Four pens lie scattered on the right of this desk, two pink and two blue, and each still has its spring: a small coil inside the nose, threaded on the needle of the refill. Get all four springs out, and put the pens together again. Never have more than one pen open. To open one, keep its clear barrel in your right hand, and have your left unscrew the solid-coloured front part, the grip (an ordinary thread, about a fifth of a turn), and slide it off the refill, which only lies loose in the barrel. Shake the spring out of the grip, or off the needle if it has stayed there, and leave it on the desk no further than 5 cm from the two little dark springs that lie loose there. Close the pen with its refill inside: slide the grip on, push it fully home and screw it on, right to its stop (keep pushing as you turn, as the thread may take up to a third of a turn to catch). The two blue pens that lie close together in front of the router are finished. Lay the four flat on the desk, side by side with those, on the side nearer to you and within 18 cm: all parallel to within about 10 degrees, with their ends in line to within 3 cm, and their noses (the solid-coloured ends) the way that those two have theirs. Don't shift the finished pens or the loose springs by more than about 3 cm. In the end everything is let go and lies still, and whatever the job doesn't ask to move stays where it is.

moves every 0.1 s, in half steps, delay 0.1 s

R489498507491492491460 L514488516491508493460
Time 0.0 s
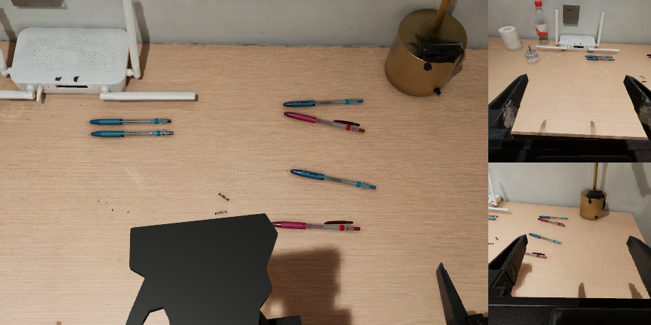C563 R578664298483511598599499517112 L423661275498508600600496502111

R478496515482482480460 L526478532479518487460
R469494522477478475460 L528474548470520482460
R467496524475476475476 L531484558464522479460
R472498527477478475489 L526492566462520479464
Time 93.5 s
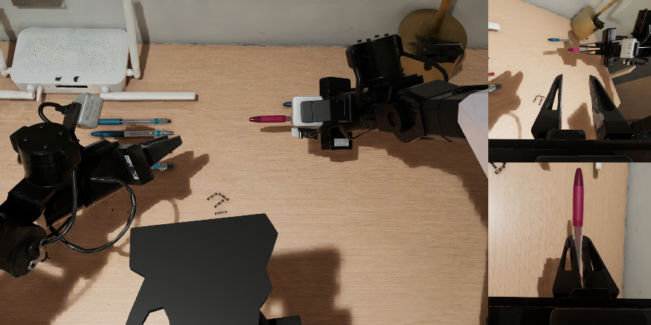C563 R524688361435568533493451587008 L484669341573528562559428463030

R495456495533480508493 L569524525505512493500
R498458500535480508493 L564528520503514494500
R502466502533480508493 L556524517503514492500
R502470502533482508493 L550520516503512492500
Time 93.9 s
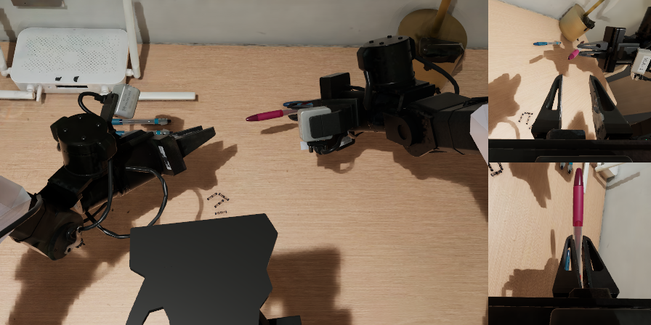C563 R522682359426557536483433572008 L495671346579520557551427455030

R501468504535482508493 L542520515505512493500
R502468502533480508493 L539516513505512493500
R504478502519490506493 L533516512505510493500
R504488502508498503493 L531514510505512493500
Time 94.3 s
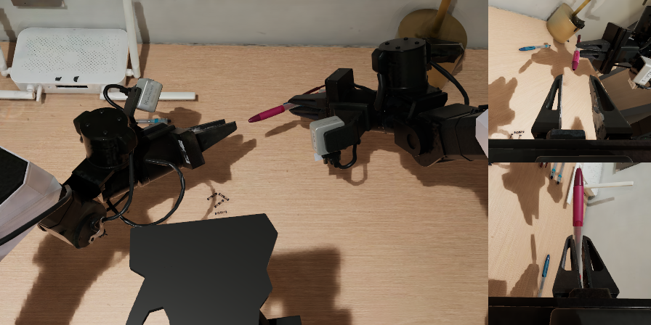C563 R522678360420547537479420556008 L501672349584513553544426449030

R502492500 L527514507503512492500
R500490502 L523512509503510494500
R500490502 L523512511502506496500
R502490502 L523510509
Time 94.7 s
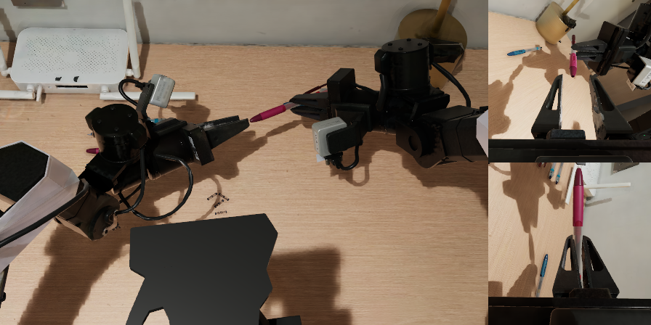C563 R522678360419546537479420556008 L505673351587508548538426444030

R500492502 L521510507
R500494502 L520508504
L519508506
L519508506
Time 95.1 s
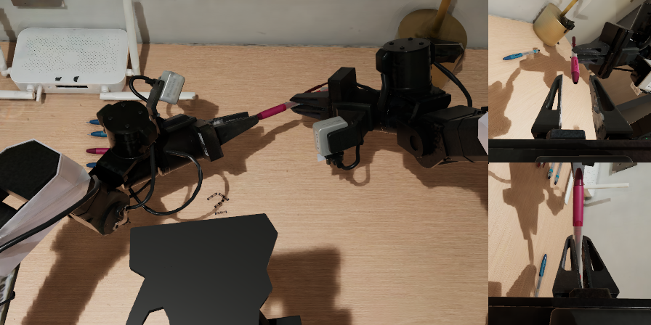C563 R523677360419546537479419555008 L509673352588507547537427443030

L517508506
L514506504
L508506501
L504504499
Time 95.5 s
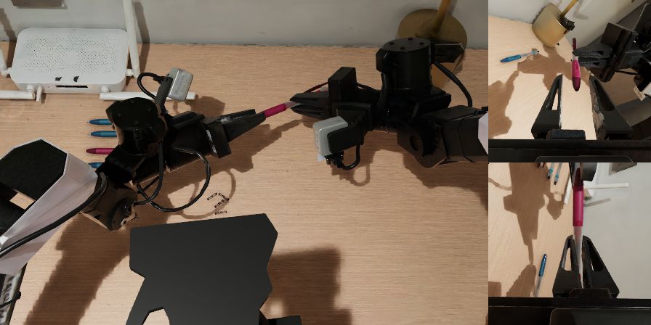C563 R523677360419546537479419555008 L511674353588507547537426443030

L502504498
L502504498
L502504498
L502504498
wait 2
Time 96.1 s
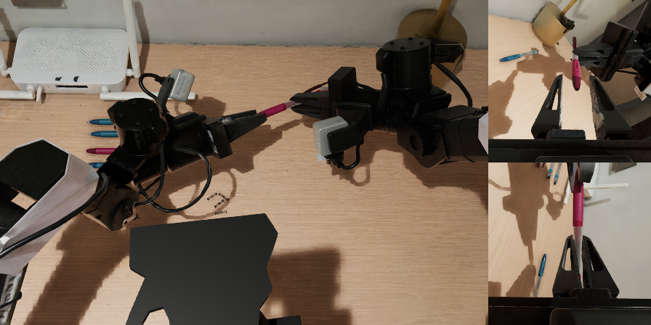C563 R523677360419546537479419555008 L511674353588508547537426443030

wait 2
L510502503500500500493
L517502506500500500493
L521502509500500500491
L521502509500500500494
L513502506500500500479
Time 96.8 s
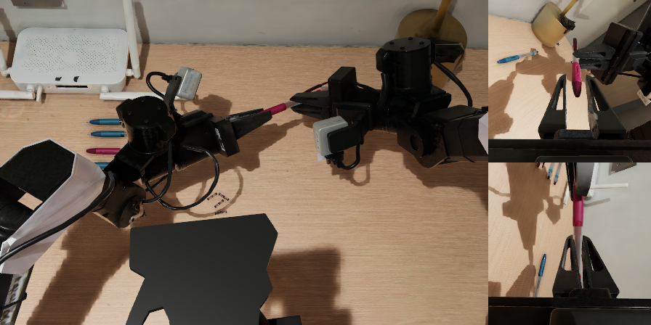C563 R523677360419546537479419555008 L514674355588508548537426444019

L508502501500500500481
L502502500500500500490
L502502500500500500491
L502502500500502500491
L500502500473498487491
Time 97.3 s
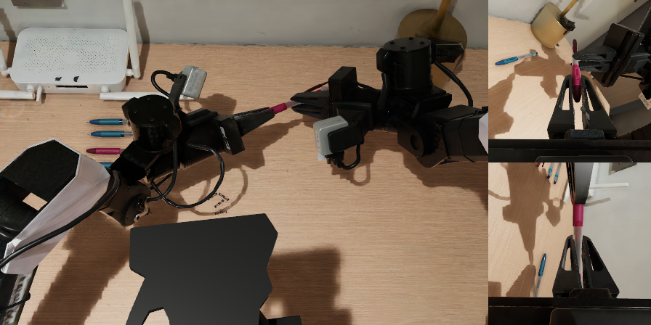C563 R523677360419546537479419555008 L515674355588508548537426444011

L500502500449496473491
L500502500424494460491
L500500500407492452491
L500500500404490450491
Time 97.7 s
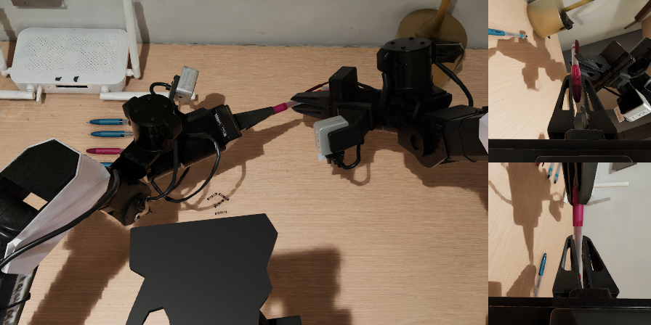C563 R523677360420546537479419555008 L515675355588508548513401493011

L498500500404490448491
L500500498404492448491
L500500500406492448491
L496500498447496471491
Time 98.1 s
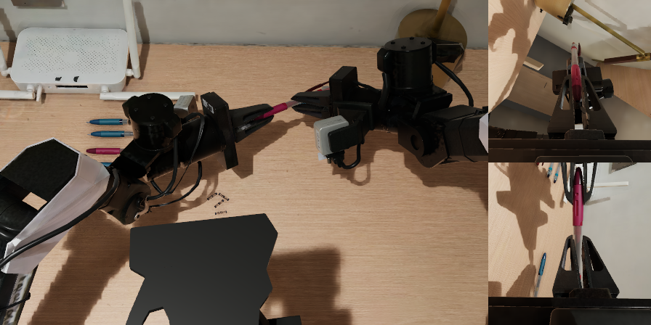C563 R523677360420546538480419555008 L515675355587508548475424560011

L492498497489500493491
L487496494
L481494492
L473494487
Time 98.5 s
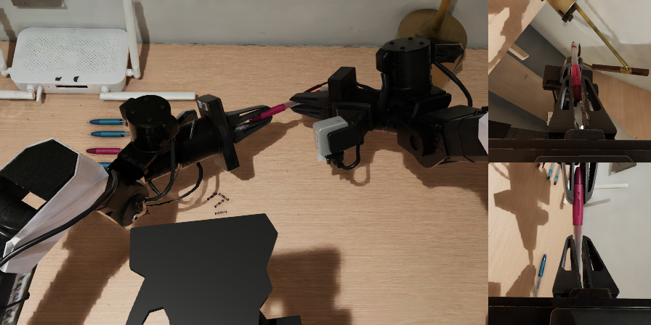C563 R522677359419546536479419555008 L514675354588508548472428564011

R505502505 L468494486
R505500505 L466494484
R505500505 L466492486
R504500502 L464492485
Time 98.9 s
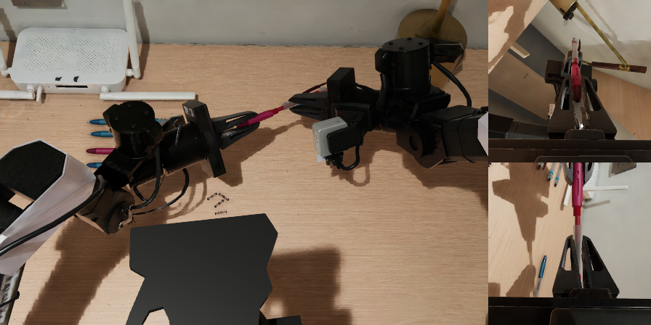C563 R522677359419546536479419555008 L508674351588508547472429564011

L466492486
L469492488
L475492491
L479492493
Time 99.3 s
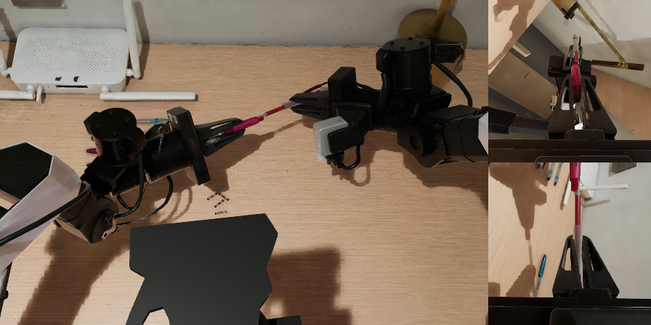C563 R522677359419546537479419555008 L503674348588508547472429564011

L481494494
L481494494
L481494494
L482494496
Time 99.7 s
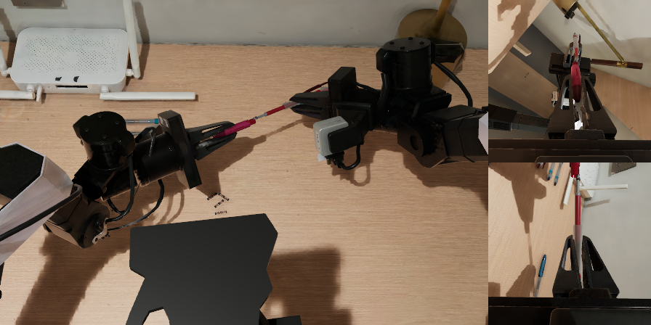C563 R522677360419546537479419555008 L501674347588509547472429565011

L488492498
L492490501
L494490501
L496492501
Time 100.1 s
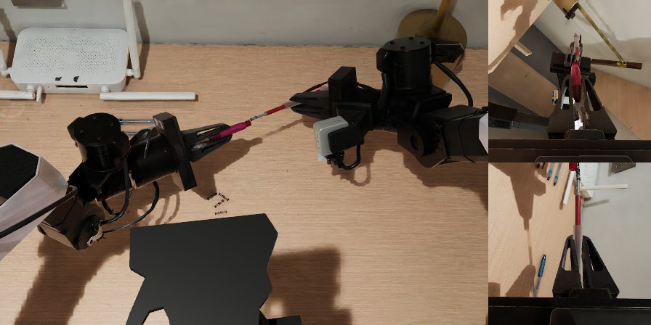C563 R522676360419546537479419555008 L500674347588509547472429565011

L496494501
L498494502
L498498500
hold
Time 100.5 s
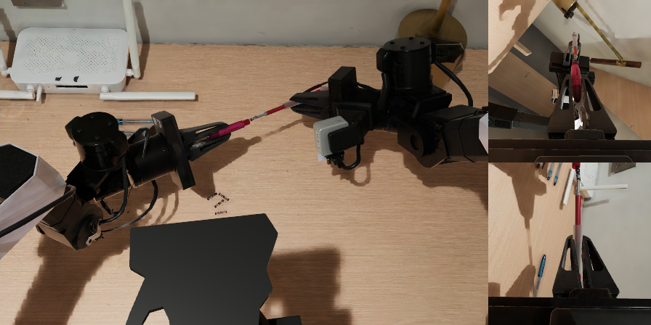C563 R522676360419546537479419555008 L499673347588508547472428564011

hold
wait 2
R502526498 L498500498513500508491
R503550494 L497500496528502516491
R499574474499500494493 L495498495530502516491
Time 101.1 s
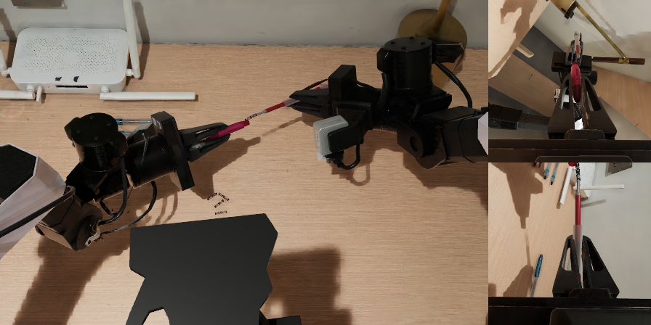C563 R522678360419544538480417553008 L499674346588508547477421556011

R493578457499500492493 L492498497528502516491
R489556458501498494493 L494498497519502510491
R485546456501498494493 L494498497521502513491
R486546454501500492493 L492500497528502516491
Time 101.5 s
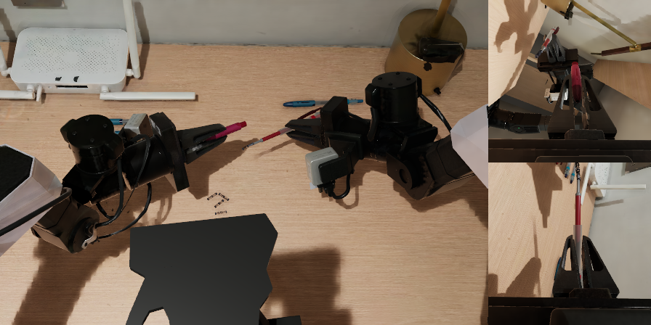C563 R522690354421547540477417552008 L498673346588508547486410541011

R484546450501498490493 L490500497532502518491
R486544454502498488493 L491500495532504518491
R489534462506498487493 L494498497545506524491
R490530466506496485493 L498500500559506532491
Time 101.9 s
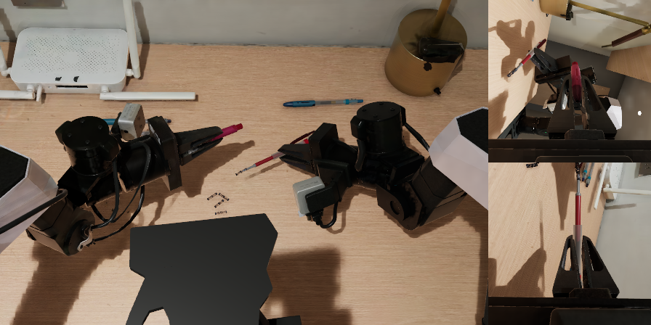C563 R519697347425551541471418549008 L497673345588508547502401514011

R491524473506498485493 L500500500562506534491
R493520479506498485493 L500500500562506534491
R492518481508498483493 L500500500560506532491
R494518483508498481493 L500502500557504529491
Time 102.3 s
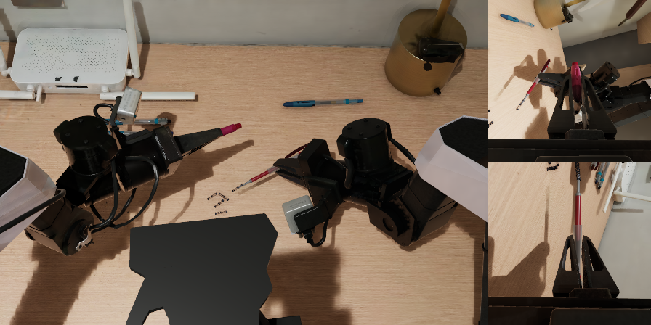C563 R518700345430556544463418545008 L496673345588508547523407473011

R494512483504498486493 L500504500538502521491
R496512485506498483493 L502504498539504523491
R498516488513498473493 L502504498555506531491
R495510489508498481493 L502504500534504518491
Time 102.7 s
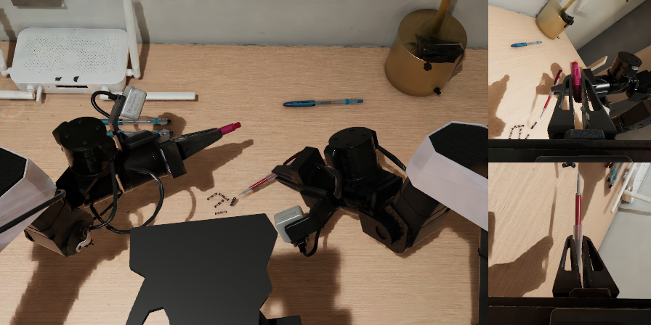C563 R518704343439563549451422539008 L496672345588508547540434436011

R495506491508498481493 L502504500534502518491
R499506496515498474493 L502504500553504531491
R493502495510496483493 L502504498534504520491
R493500493503498494493 L502504500507500505491
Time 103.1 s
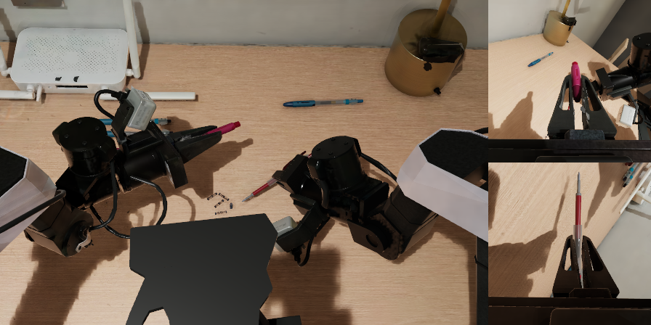C563 R518705342448567552440427534008 L496673345588508547546460421011

L502504500
hold
hold
hold
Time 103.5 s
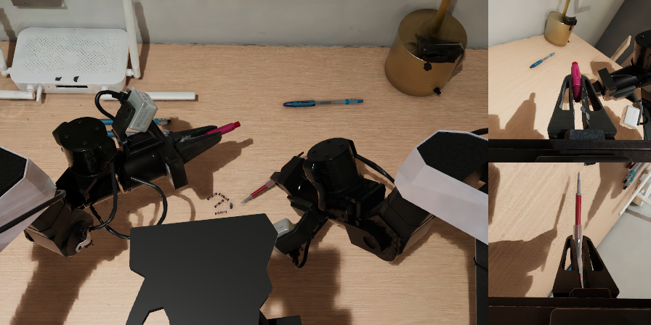C563 R518705342448567553440428533008 L496672345588508547546460421011

hold
hold
R498496500492500513493
R500494500485500526493
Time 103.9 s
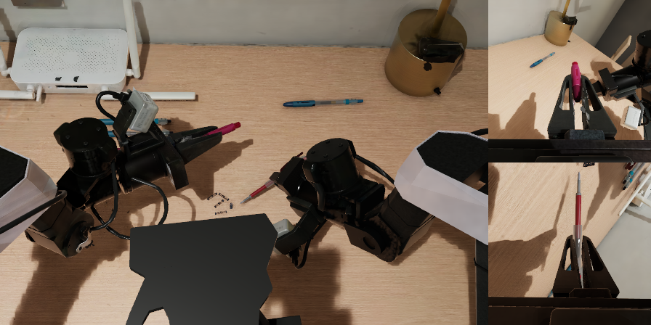C563 R517705341446567551441427534008 L496673345588508547546460421011

R505490507482502534493
R511490509482502534493
R512486516482502532493
R515482524482502532493
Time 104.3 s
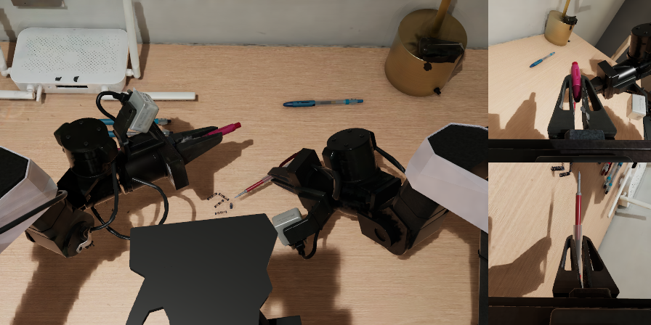C563 R517701342431558543460419543008 L496673345588508548547460421011

R519468541484502528493
R523456557487504525493
R520460553492504517493
R518454553498502512493
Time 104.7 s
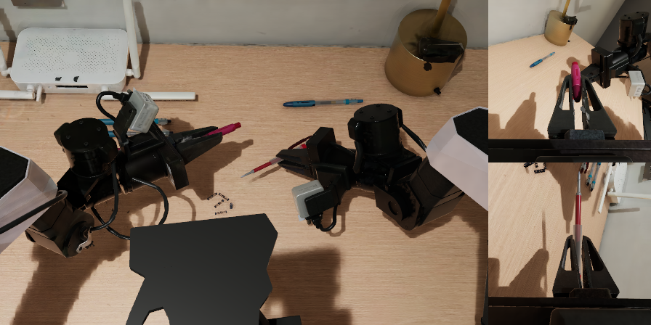C563 R520695350422549538474419552008 L496673345588508548547460421011

R516452550497502510493
R518452551499502508493
R513452538
R509456525499502504493
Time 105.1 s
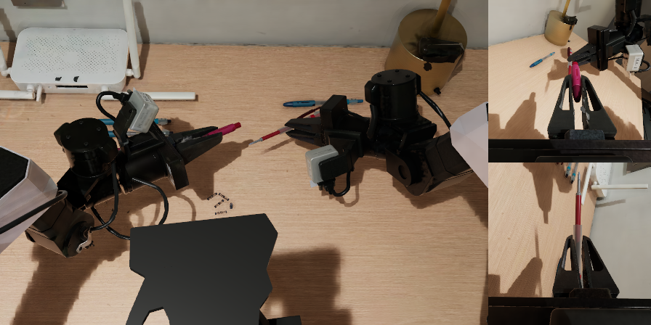C563 R522687357420547537478419555008 L496673345588508548547460421011

R504462519
R502468512 L502500500
R503474508 L506500503
R503478506 L508500503
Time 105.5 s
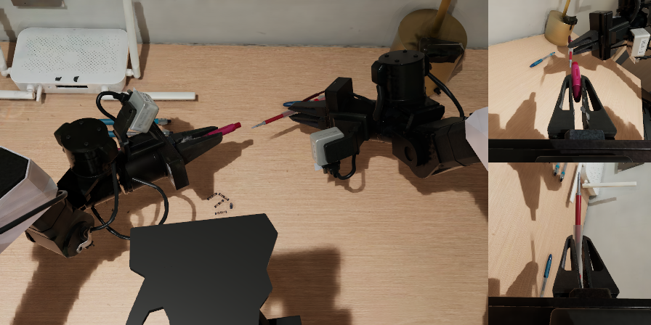C563 R522681359420546537478419554008 L497673345588508548547460421011

R501478504 L508500503
R502482502 L506500503
R502482502 L506502503
R500482502 L506502503
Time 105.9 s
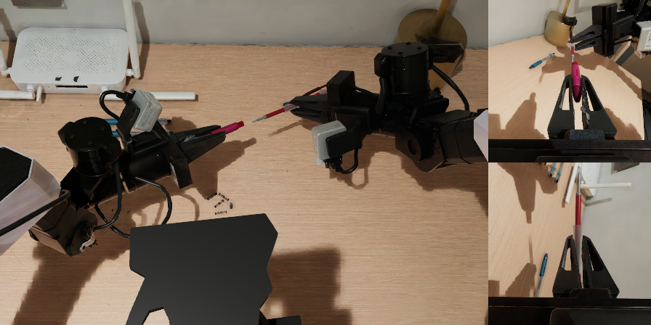C563 R523678360420546538479419554008 L498673346588508548547460421011

R500488502 L507502505
R500494502 L509502505
L508502503
L504502501
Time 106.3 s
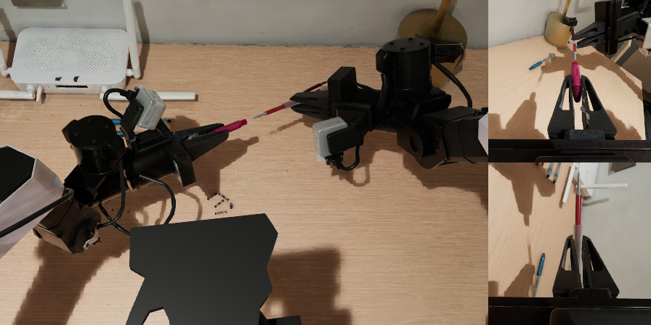C563 R523677360420546538479418554008 L499673346588508548547460421011

hold
hold
hold
L503498504
L505498507
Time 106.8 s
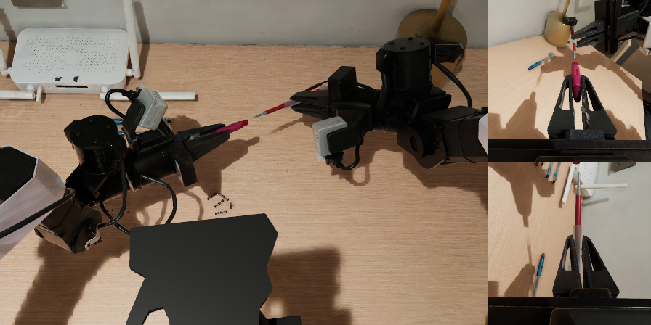C563 R522676360419546538479418554008 L499673346588508548547460421011

L515500510
L523502513
L519504506
L517504506
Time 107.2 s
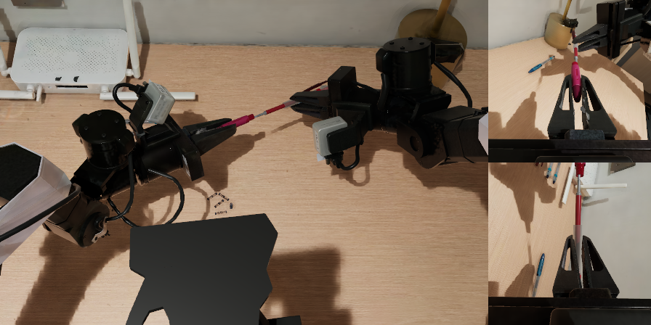C563 R522676360419546538479418554008 L502673349588508548547460421011

L517504506
L517502508
L517504506
L512504503
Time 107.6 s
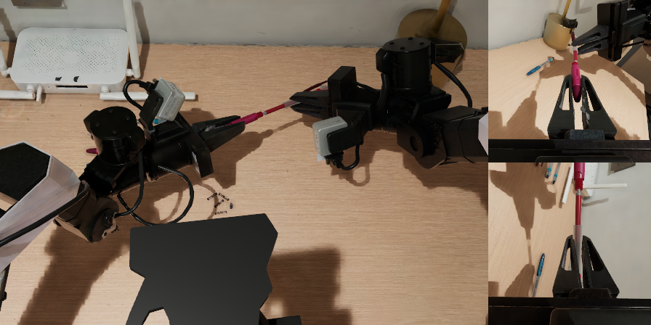C563 R522676360419546538479418554008 L505673350587508548547460421011

L512504503
L513504506
L511502505
L506502501
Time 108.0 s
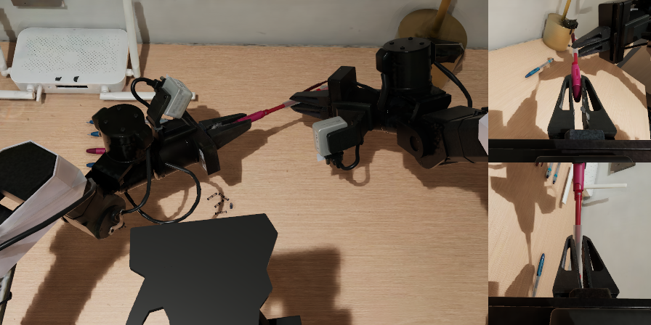C563 R522676360419546538479418554008 L507673351588508548547460421011

hold
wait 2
R500500500494502503493 L502500502
R500500500487506506493 L506498503
R502500500504498499493 L506498503
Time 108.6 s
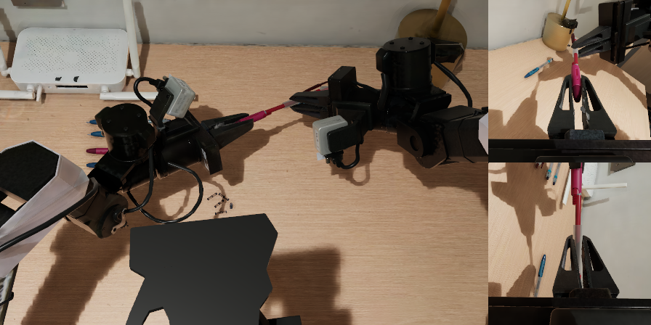C563 R522676360419545537481420557008 L507673351588508548547460421011

R502500500524488489493 L504500501
R500502500504498499493 L504502502
R500502500477512509493 L504502502
R500502500496502501493 L504502502
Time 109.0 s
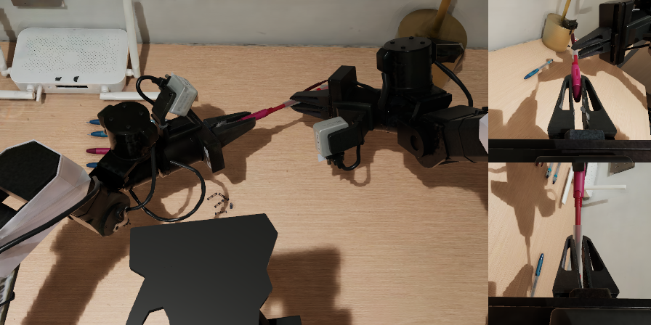C563 R522676360419545537482420558008 L508673352588508548547460421011

R500500500524488489493
R500500500506498499493 L504502502
R500502498477512509493
R500502498494502501493 L504502502
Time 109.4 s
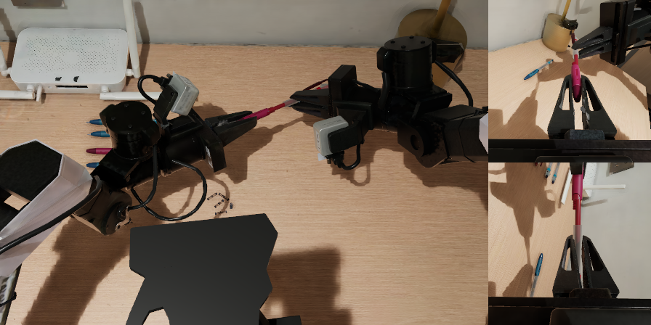C563 R523676360419545538482420558008 L509673352588508548547460421011

R498502498521488491493 L504504501
R498500500513492496493 L506502501
R498500498494502503493 L508500503
R498502498492504503493 L508500501
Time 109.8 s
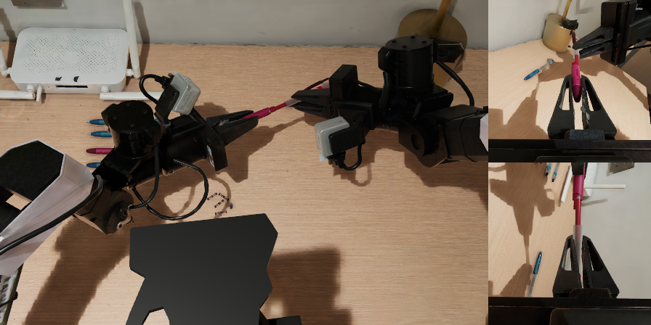C563 R523676361419545538479418553008 L509674353587508548547460421011

R497500496 L506500499
R495500495 L504500499
R495502495 L504500499
R495502495 L504500499
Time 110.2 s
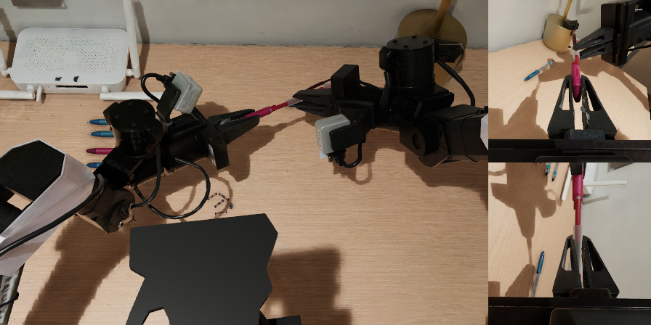C563 R524676361420546539480419554008 L509674353587508548547460421011

R495500495 L502500496
R495500495
R495500495
R495500495
R495500495
R495500495
R494500497
R494500497
R494498497496500503493 L498498498
R497498496489504507493 L495498495
R496498498504496499493 L496498498
R498498500523486491493
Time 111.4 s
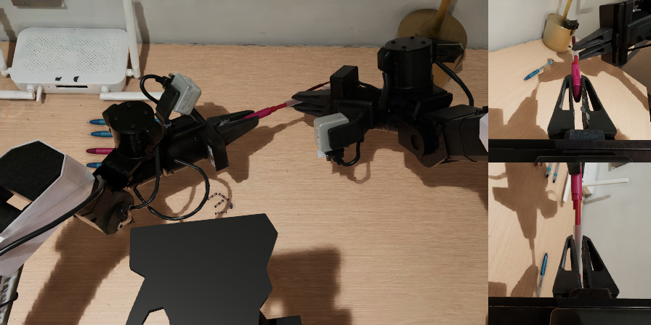C563 R523677360420546538480420556008 L509674352587508548547460421011

R500500500504498501493 L498498500
R500500498476512511493
R500500498494502503493
R500500500521488491493
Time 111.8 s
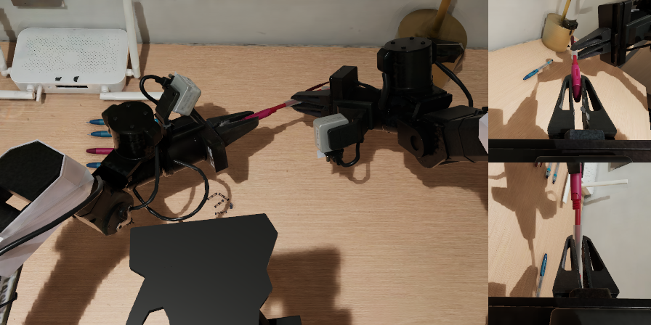C563 R523677360420546538481420557008 L509674352588508548547460421011

R500500500504498499493
R500500500476512511493
R500500500496502501493 L500498502
R502500500524486489493
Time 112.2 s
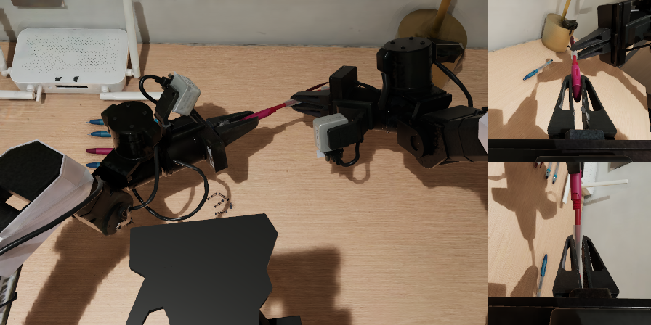C563 R523677360419546538481420556008 L509674352588508548547460421011

R502498500504498499493
R502500500474514511493
R509502507496506499493
R518502514526494487493 L496502501
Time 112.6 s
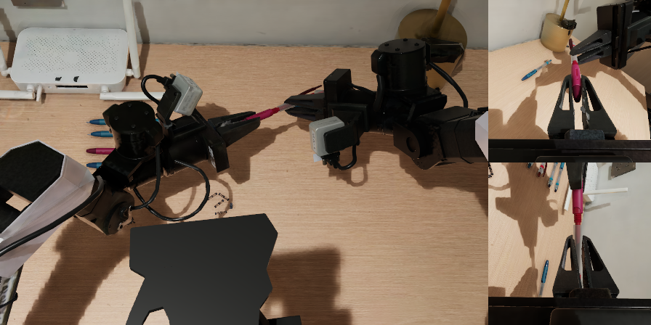C563 R520677358418545535480420556008 L510673352588508547546460421011

R518502514506506497493
R518502514477520509493 L498498502
R518502514496510499493
R518502514524494487493
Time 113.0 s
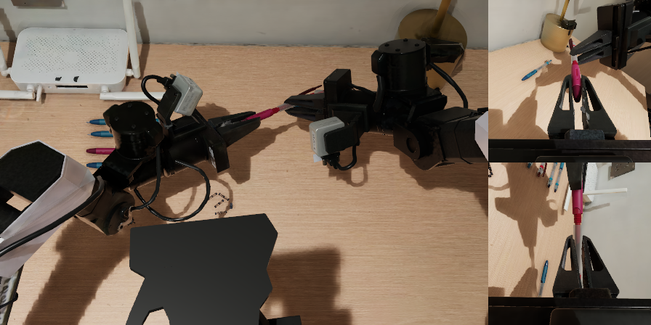C563 R520676358417545535480420556008 L510673352588508547546460421011

R518502514505504495493
R520504515477520507493 L498500500
R518502514496510499493
R518502516524496487493 L500500500
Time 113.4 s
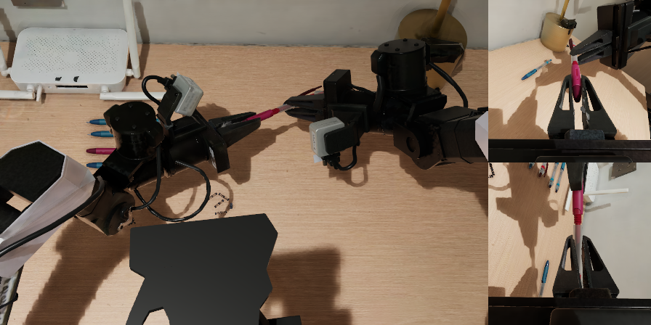C563 R520677358418545534480420556008 L510673352588508547546460421011

R518502516507506495493
R518502514481518508493 L500498500
R518502514490512503493 L502500500
R520502517509504495493 L506500501
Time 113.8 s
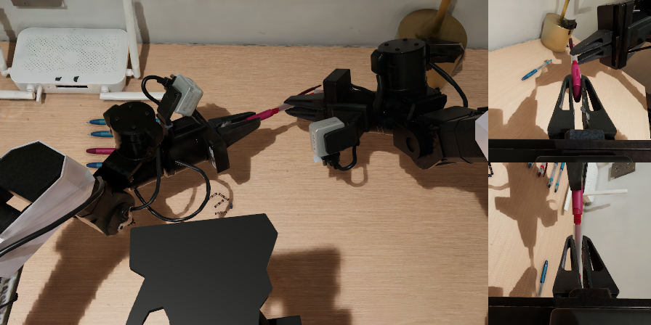C563 R520676358417545534481420557008 L510673352588508547546460421011

R520502515509504493493 L506500501
R520502515502506496493
R520502517500508498493
R520504515501508496493
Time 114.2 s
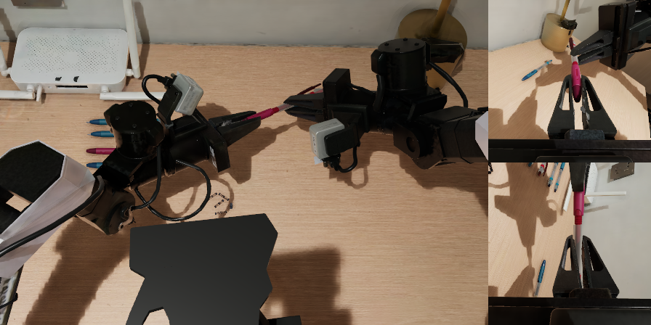C563 R520676358417545534479419554008 L510673352588508548547460421011

R518504514502508496493
R520504515500508498493
R517502512500506498493
R511502509
R503502504
